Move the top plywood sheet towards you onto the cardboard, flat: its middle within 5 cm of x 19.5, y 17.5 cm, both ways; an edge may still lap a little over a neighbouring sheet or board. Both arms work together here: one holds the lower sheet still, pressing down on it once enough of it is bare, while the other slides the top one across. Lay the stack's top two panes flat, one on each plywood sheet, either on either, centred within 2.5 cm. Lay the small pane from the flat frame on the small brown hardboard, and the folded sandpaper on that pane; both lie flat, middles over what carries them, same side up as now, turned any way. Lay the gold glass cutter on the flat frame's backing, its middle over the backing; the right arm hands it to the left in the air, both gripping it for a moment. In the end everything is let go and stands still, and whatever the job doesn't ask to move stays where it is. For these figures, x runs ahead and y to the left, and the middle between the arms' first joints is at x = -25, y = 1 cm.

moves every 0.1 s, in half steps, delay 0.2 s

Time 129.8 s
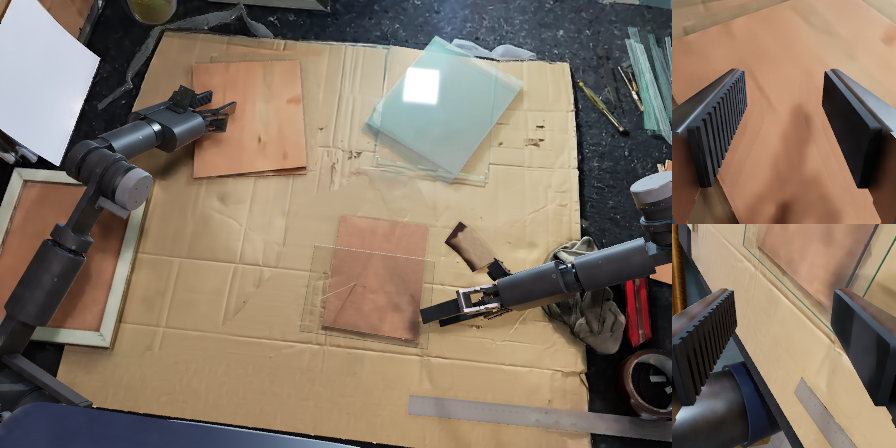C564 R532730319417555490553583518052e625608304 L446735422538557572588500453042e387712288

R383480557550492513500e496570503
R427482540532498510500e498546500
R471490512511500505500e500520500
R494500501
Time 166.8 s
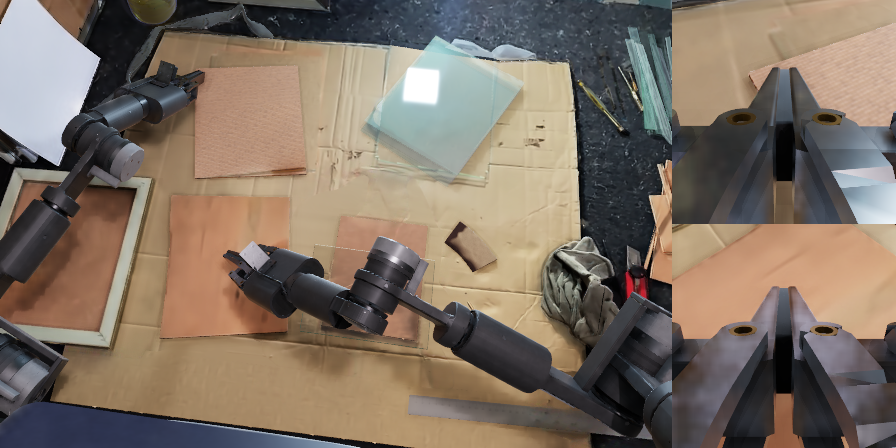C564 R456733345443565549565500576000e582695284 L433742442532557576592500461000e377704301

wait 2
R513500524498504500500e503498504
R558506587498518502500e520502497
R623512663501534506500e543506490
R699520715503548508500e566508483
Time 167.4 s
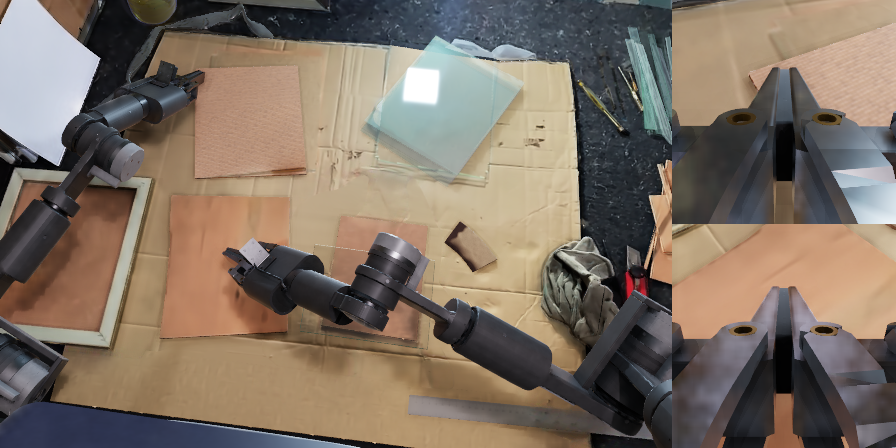C564 R457732349443565550567501574000e583695284 L433742442532557576592500461000e377704301

R771522735507558507500e580508479
R676516635505534503500e550504485
R707514625504536501500e552500485
R794502659510550503500e566498481
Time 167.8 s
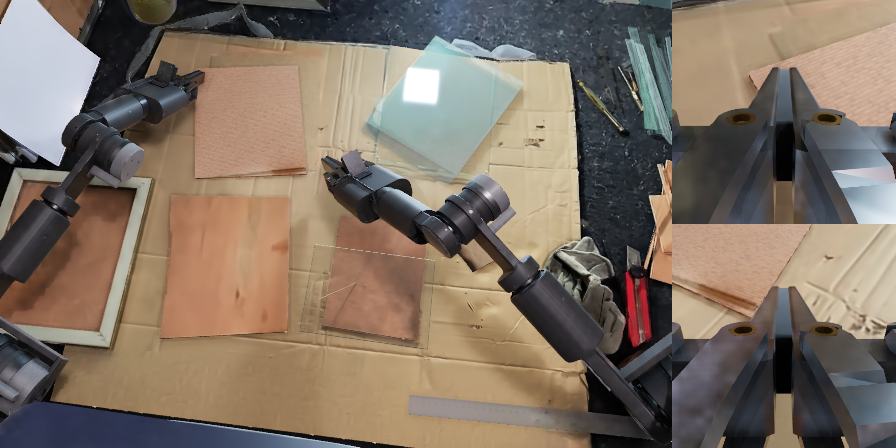C564 R498734391459560569587503549000e595696282 L433742442532557576592500461000e377704301

R709506596506534499500e548498485
R693502568506530497500e542496486
R720490573510532499500e544496486
R676494548508524497500e537496487
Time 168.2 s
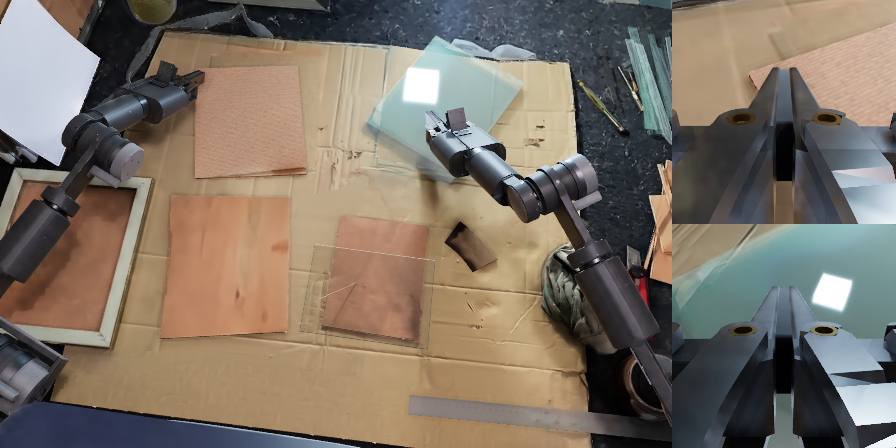C564 R543734415479556580597502524000e605696279 L433742442532557576592500461000e377704301

R573500516502510498500e516498496
R514502502
hold
hold
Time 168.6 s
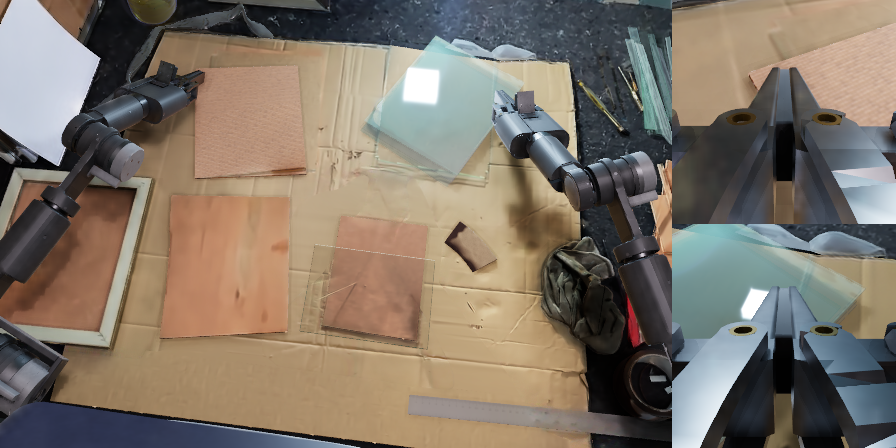C564 R570733424491553585599500511000e611695277 L433742442532557576592500461000e377704301

hold
R498504502
R499508506
R499510508
R499508506
R499506504
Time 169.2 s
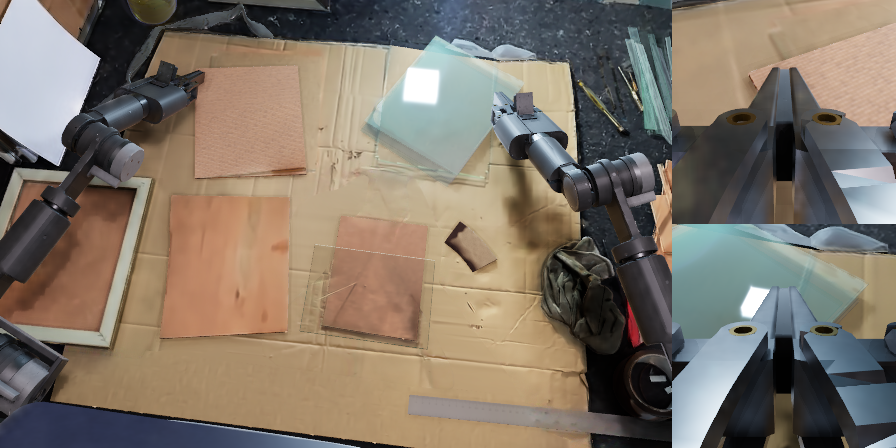C564 R570735424491553584599500511000e610695277 L433742442532557576592500461000e377704301

R499508504
R499508506
R499506506
R499504504
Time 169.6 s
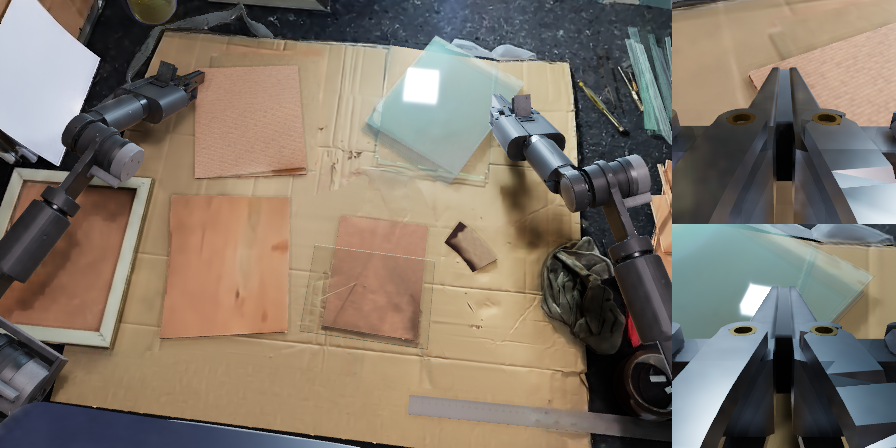C564 R570737425491553584599500511000e609695277 L433742442532557576592500461000e377704301

R498502502
R498504502
R500506502
R500506500
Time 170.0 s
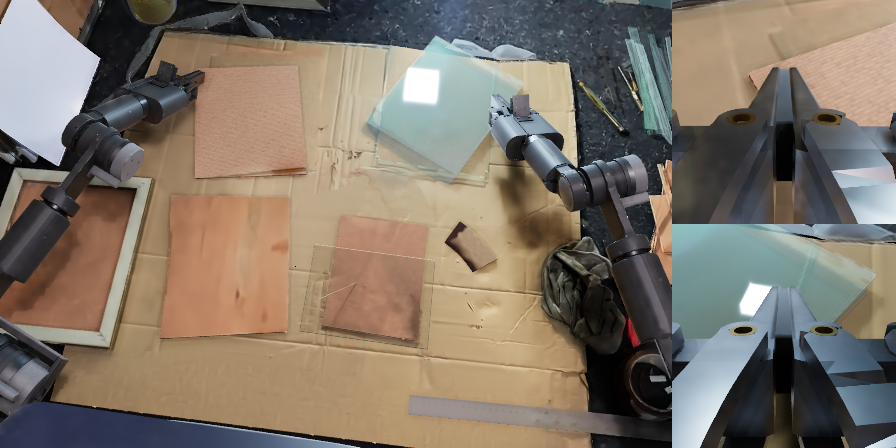C564 R570738426491553584599500511000e609695278 L433742442532557576592500461000e377704301

R500504500
R498504500
R498504500
R500504500
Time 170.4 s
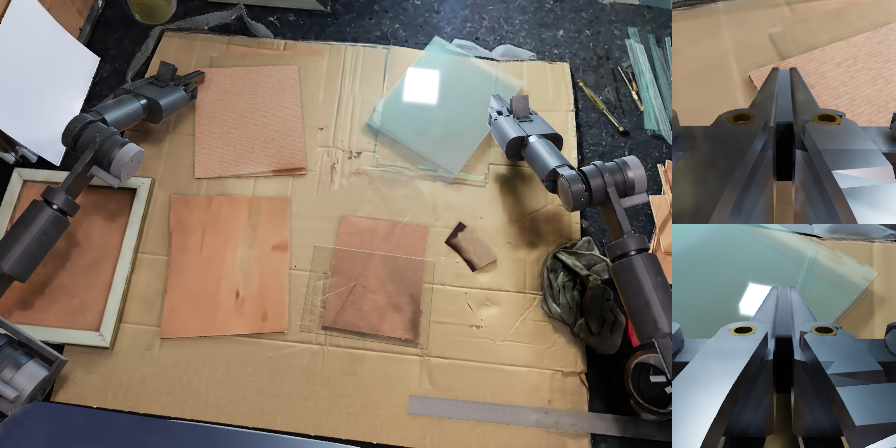C564 R570739426491553584599500511000e608695278 L433742442532557576592500461000e377704301

R500504500
R500504500
R500504500
R500504498
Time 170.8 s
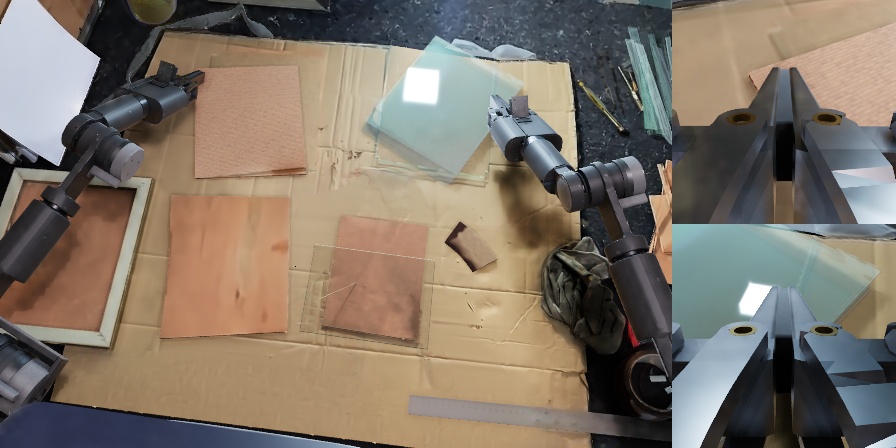C564 R570739426491553584599500511000e608695278 L433742442532557576592500461000e377704301

R500504498
R500504498
R500502498
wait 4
R498504502
R494508503
R490506501
